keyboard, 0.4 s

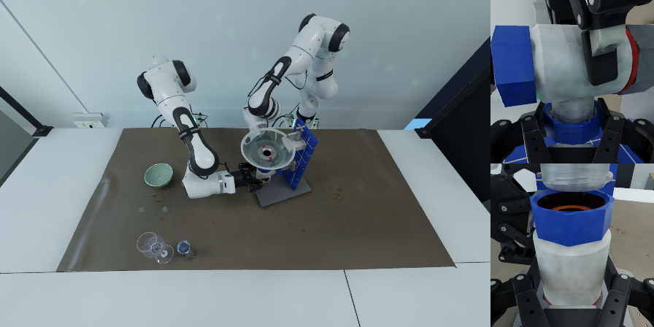R 98 733 480, 92 18 36, 36 0 -93, 66. L 151 723 490, 35 29 -89, -10 96 27, 62. Camera 878, 2 81 59, 100 -2 0

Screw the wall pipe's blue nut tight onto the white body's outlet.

R> f1 z21 L> s1 z20
